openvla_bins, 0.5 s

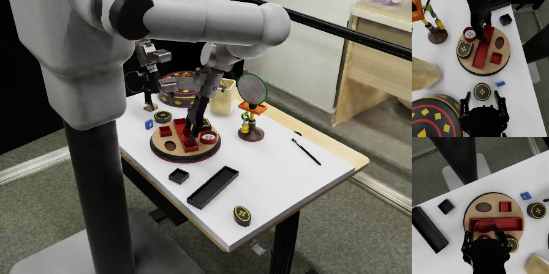R -50 -12 1326, -32 84 44, -26 -53 81, 56. L -150 -112 1483, 29 95 10, -83 31 -46, 70. Camera 783, 0 -83 -55

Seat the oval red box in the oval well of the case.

108 121 117 110 130 124 52 128 128 128 128 128 128 255
